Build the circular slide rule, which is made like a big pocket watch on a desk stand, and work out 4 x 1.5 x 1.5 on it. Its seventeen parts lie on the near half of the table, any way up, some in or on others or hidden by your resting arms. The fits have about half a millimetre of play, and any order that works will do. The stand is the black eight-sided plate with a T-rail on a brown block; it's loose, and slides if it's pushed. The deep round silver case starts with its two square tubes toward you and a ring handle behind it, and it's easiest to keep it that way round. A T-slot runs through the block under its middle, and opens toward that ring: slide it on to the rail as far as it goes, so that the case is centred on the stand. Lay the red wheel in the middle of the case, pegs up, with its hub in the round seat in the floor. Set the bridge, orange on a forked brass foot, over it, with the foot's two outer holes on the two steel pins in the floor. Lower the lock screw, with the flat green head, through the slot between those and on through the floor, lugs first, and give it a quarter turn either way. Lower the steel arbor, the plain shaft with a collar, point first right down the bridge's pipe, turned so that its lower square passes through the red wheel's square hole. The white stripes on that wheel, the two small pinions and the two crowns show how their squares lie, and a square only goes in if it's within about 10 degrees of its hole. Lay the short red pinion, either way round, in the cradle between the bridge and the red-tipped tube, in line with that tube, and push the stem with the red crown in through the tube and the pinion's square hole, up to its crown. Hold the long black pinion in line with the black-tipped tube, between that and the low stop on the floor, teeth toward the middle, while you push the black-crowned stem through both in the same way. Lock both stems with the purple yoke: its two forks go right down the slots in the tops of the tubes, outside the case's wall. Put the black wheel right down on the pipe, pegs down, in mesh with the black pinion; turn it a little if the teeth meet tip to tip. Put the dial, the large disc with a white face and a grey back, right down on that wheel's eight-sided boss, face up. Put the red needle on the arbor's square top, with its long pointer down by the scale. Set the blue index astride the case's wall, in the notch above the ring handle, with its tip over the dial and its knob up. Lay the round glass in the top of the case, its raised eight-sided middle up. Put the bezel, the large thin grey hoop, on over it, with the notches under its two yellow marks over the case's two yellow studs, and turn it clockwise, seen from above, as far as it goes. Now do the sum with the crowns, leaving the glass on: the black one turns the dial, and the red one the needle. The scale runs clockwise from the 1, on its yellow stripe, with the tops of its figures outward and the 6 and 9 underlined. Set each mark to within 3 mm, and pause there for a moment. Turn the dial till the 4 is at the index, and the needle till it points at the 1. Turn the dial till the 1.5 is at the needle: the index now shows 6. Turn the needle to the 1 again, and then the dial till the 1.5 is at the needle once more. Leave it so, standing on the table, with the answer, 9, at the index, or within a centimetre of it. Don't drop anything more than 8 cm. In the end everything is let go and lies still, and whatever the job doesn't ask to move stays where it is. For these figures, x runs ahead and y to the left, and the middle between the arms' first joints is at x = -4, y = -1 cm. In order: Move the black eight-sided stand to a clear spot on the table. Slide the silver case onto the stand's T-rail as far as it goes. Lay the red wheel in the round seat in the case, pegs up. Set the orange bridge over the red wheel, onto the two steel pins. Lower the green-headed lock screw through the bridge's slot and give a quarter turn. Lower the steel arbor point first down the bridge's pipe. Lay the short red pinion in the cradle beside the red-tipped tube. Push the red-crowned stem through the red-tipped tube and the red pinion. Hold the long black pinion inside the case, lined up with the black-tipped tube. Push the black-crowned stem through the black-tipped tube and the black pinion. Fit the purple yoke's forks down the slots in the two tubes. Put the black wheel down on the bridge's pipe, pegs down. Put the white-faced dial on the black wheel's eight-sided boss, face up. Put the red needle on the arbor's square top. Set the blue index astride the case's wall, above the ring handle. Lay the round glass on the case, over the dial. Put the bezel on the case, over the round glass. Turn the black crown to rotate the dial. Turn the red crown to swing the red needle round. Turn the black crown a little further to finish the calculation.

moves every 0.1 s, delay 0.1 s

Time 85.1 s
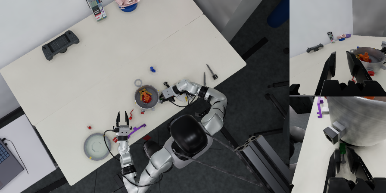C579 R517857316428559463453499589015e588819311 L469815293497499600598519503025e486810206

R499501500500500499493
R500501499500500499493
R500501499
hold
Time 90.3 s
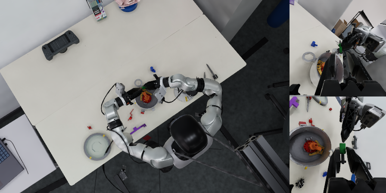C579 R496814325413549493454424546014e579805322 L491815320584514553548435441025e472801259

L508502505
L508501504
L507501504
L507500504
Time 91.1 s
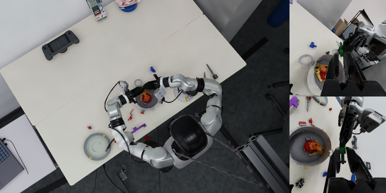C579 R496814325413549493454424546014e579805322 L495816323584515553549436441007e473802260

L501500500500500500494
L501500500500500500494
L501500500500500500494
hold
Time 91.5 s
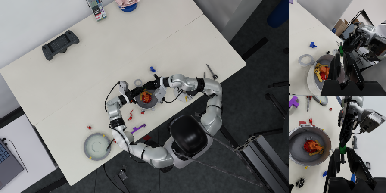C579 R496814326413549493453424546014e579805322 L495816323583515553549436441007e473802260

hold
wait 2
R499500500500500500514
R499500500500500500509
R500500500500500500506
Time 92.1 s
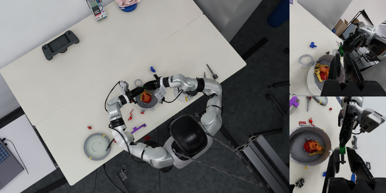C579 R496814325413549493454424546020e579805322 L495816323583515553549436441007e473802260

R501502500
R501502500
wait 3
R506498501
R512494501
R523488502
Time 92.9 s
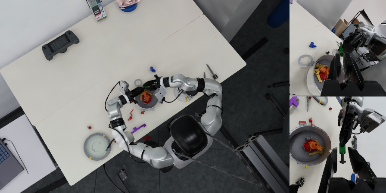C579 R498813326413550494454424546024e582804321 L495815323584515553549436441007e473802260

R530485500501499500500
R536491501505501498500
R537497500508502497500
R537503499509502496500
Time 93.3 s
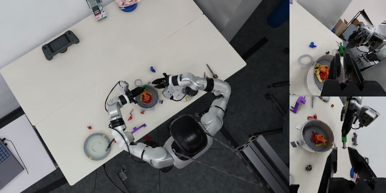C579 R509812328415553498452424545024e591800319 L495815323584515553549436441007e473802260

R536504500510502495500 L504501501501503504494
R535507500511502493500 L508503503503505508494
R533507501511502493500 L510504504503507512494
R532507501512501492500 L512504505504508514494
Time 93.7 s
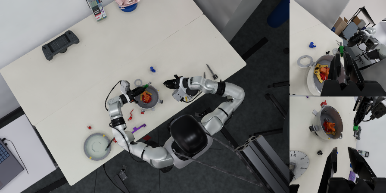C579 R526818329423563510445426538024e604793310 L497816324585519549550440438007e474801261

R533507503513501491500 L513505505505509515494
R525500505513500493500 L511506504504508514494
R525500508514500491500 L510505503504508515494
R531507509514500487500 L511505503505509516494
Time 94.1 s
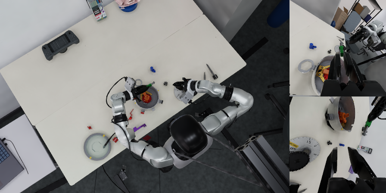C579 R537821329430569519437429531024e611790303 L501818325585531542552450431007e475799265

R528510507510500488500 L510504503504508514494
R529511506510500486500 L509505503505509514494
R532515505510500483500 L509505503505511516494
R527514504507500487500 L507504502504508513494
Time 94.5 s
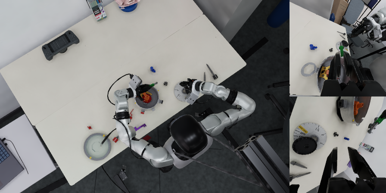C579 R547826331443578528426437523024e614793298 L504819326584542534551463422007e476797267

R527514505507499485500 L505504502504508515494
R532517505507499482500 L506505502505510517494
R526515504505500486500e504505491 L505503502505508513494
R527515504505499486500e503506491 L504504501504509514494
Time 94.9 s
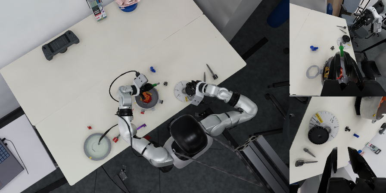C579 R555830332455583533416448517024e616794294 L506820327580553529548473417007e478794270

R531518504506498483500 L504505501505510516494
R538525503506498478500 L503505501505513520494
R539524505506498477500 L502506501505513520494
R538525504505497476500 L500505501505513521494
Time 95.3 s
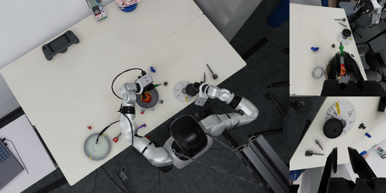C579 R566836334474588541406467510024e617795291 L508821327571567520539487409007e480791272

R538528503504496476500 L498506501505513521494
R536528502504496477500 L497505501505514521494
R535527502503496479500 L497504501505514521494
R524519499501498486500 L494503501504513521494
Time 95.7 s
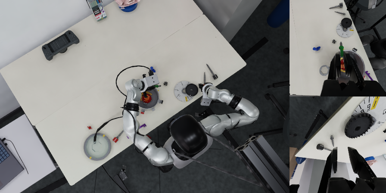C579 R577844336494589546400491504024e617794290 L507823327557581514525499403007e482787275

R514511498499499492500 L492503500504512521494e507483504
R506506497498501497500 L491502500504513521494e507482504
R505505497e500504498 L490501500503513521494
R504504497e500505497 L489502500502512520494
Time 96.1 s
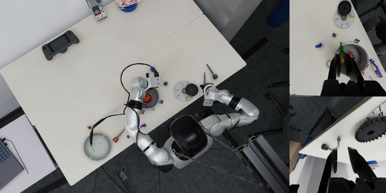C579 R579846336498588547400497503024e617794290 L505823327538592509508507401007e485782276

R505504496 L487500501502512521494
R504503497 L484497502502512522494
R502502498 L484496502502512522494
L481494502502511522494
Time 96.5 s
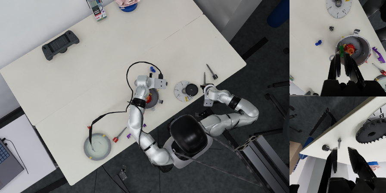C579 R580847335500589546400498504024e617795290 L502822327517598506491508401007e487779278

L480493502502511523494
L480491502501511523494e510482501
L479490502501510523494e511481501
L479494501500509521494
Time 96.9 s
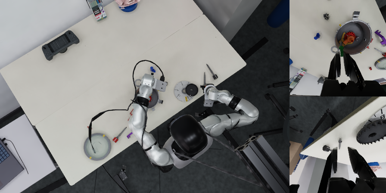C579 R581847335500589545400498504024e617795290 L496818327491599507475505403007e490775278

L480499501499508520494
L486509502500506514494
L490516503501503509494
L494522503502500504494
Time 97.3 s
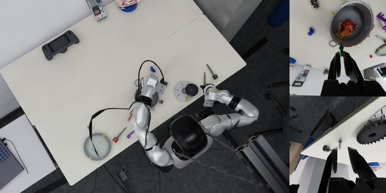C579 R581847335500589545400498504024e617795290 L492821327477597506466498406007e492773279

L494522503502499503494e501505502
L495519503e502503502
L495516502
L496510503
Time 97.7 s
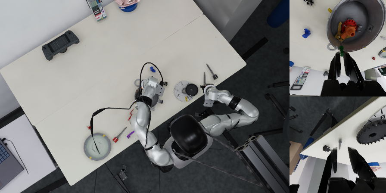C579 R581847335500589545400498504024e617795290 L492828327476597507466498406007e492775279

L496509502
L497507502
L496507503
L496507503
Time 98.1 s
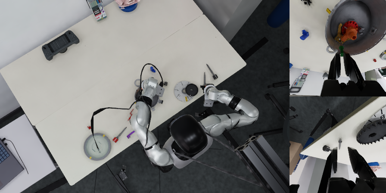C579 R581847335500589545400498504024e617795290 L492832327476597506467498406007e492776280

L496507503
L495505504
L496503503
L495501503
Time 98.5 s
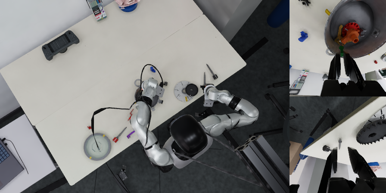C579 R581847335500589545400498504024e617795290 L492834327476597506467498406007e492778280

L495499503
L495499503
L495499503
L495499503
L496499503
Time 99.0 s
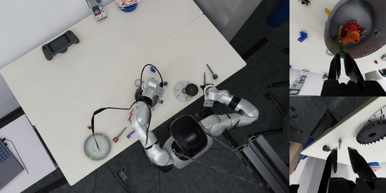C579 R581847335500589545400498504024e617795290 L492835327476597507467498406007e492778280

L498499502
hold
hold
hold
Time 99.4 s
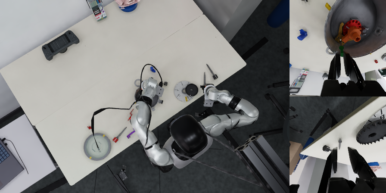C579 R581847335500589545400498504024e617795290 L491834327475596507467499406007e492778280

L501501500501501501495
L502502500502501502495
L502502499
hold
L500500501
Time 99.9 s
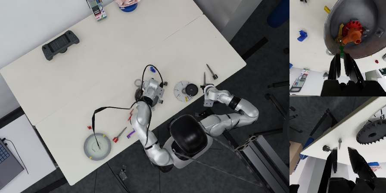C579 R581847335500589545400498504024e617795290 L492835327473596509466499406007e492778280

L499502501
L499504501
L500505501
L500505501
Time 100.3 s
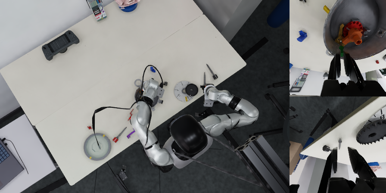C579 R581847335500589545400498504024e617795290 L492837327473596509466499406007e492779281

L499505500
L499506500
L500508500
L500508500
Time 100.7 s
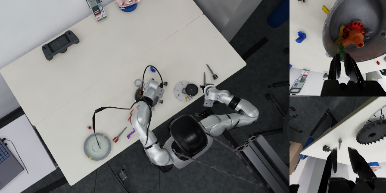C579 R581847335500589545400498504024e617795290 L492839327473596509466500406007e492780281

L499507501
L499507501
L499507501
L500506500
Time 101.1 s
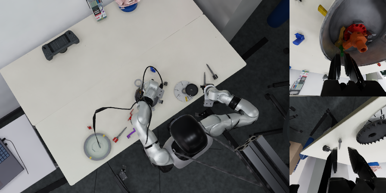C579 R581847335500589545400498504024e617795290 L492841327473596509466499406007e492781281

L500505500
L500505500
L500500500
hold
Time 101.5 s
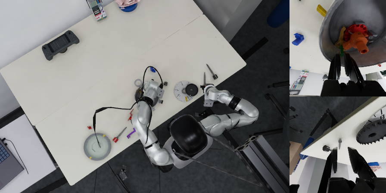C579 R581847335500589545400498504024e617795290 L492841327473596509466500406007e492782281

L500500499
hold
L500500500500508500494
L500500500500515500494
L501500500500521500494
L501500500500522501494
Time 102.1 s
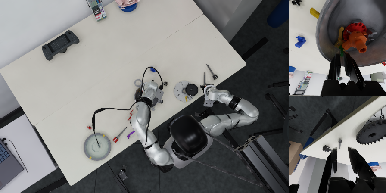C579 R581847335500589545400498504024e617795290 L492841328475596513454500411007e491781280

L501500500500523501494
L501500500500523501494
L500499500500523500494
L501499500500523500494
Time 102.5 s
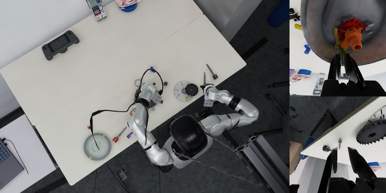C579 R581847335500589545400498504024e617795290 L492841328479596519432500427007e488780279

L500499500500522500494
L500499500500522500494
L501500500500522500494
L501500500500522500494
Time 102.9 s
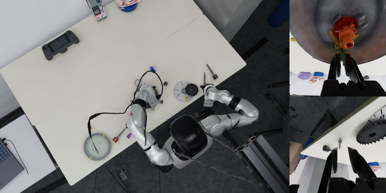C579 R581847335500589545400498504024e617795290 L492841328485596524415500447007e487779278

L501500500500522500494
L501499500500522500494
L501499500500522500494
L501499500500522500494
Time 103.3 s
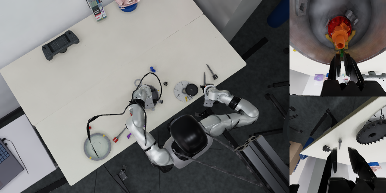C579 R581847335500589545400498504024e617795290 L493841328492596527404500471007e487778278

L501499500500522500494
L500499500500522500494
L500499500500522500494
L501500500500523500494
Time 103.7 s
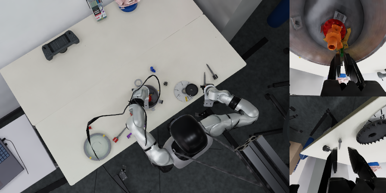C579 R581847335500589545400498504024e617795290 L493841328500596528400501497007e488778278

L501500500500523501494
L500500500500522501494
L500500500500522501494
L500500500500522501494
